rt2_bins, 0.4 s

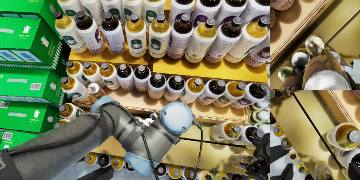R 304 -405 286, 10 16 -98, 85 -53 0, 88. L 357 -85 260, 0 0 -100, -70 -71 0, 64. Camera 288 -30 950, 31 12 -94, 14 -99 -8

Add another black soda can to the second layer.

0 106 67 107 105 144 94 0 128 128 128 128 128 128 186
